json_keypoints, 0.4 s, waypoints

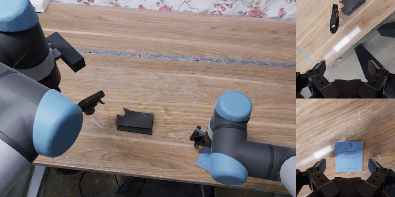R 370 -146 38, 1 0 -100, -46 -89 0, 85. L 335 252 302, 2 2 -100, -66 -75 -2, 85. Camera 13 8 877, 54 5 -84, 10 -99 0
{"right": {"points": [369.0, -146.1, 157.7, 394.6, -99.8, 37.9, 345.9, -192.7, 37.5]}, "left": {"points": [332.3, 249.7, 421.9, 299.9, 212.1, 300.7, 369.1, 291.0, 303.2]}}

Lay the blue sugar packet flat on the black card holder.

{"right": {"points": [366.6, -146.3, 153.5, 390.5, -100.5, 33.5, 342.7, -192.5, 33.6]}, "left": {"points": [332.3, 249.7, 421.8, 299.8, 212.2, 300.5, 369.0, 291.0, 303.0]}}
